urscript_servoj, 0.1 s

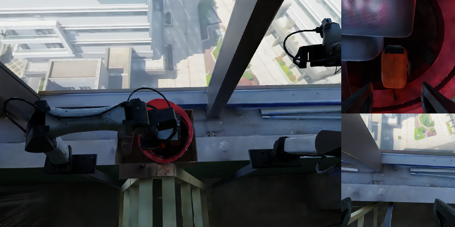R joints -12 76 99 -84 -6 -13, 273 -471 757, 50 0 -87, 3 -100 2, 98. L joints -81 103 89 -68 -1 8, 58 71 578, 3 -13 -99, -100 -2 -3, 59. Camera -176 23 1351, 40 -2 -92, -3 -100 1
servoj([-0.2121, 1.3240, 1.7234, -1.4611, -0.1031, -0.2183]) # right
rq_move(0) # right
servoj([-1.4139, 1.7971, 1.5510, -1.1891, -0.0088, 0.1386]) # left
rq_move(102) # left

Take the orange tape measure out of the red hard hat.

servoj([-1.4125, 1.7996, 1.5455, -1.1843, -0.0091, 0.1373]) # left
rq_move(105) # left
